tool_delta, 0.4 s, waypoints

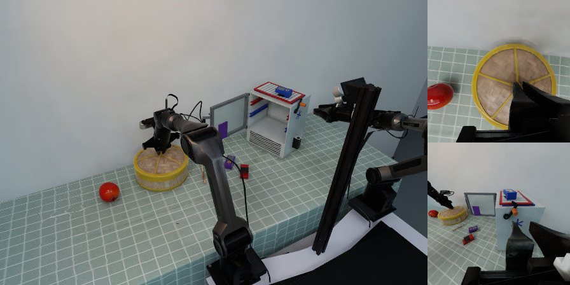R 411 574 1035, -72 19 67, 68 -1 74, 29. L -215 718 965, -22 90 37, 86 0 51, 13. Camera 841, 0 58 82, 100 0 0

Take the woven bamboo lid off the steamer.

R500500500500500500501 L497491478501499497487
